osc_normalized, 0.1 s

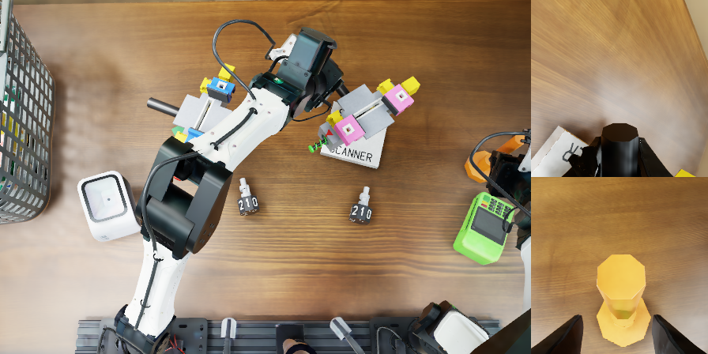R 310 -406 127, 75 -10 -66, -15 -99 -2, 46. L 499 -93 99, 53 -48 -70, 39 -59 71, 20. Camera 30 32 906, 30 1 -95, 0 -100 -1

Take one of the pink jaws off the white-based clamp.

[-0.021, 0.018, 0.024, -0.007, -0.015, 0.030, 0.04, 0.000, 0.000, 0.000, 0.000, 0.000, 0.000, 0.73]
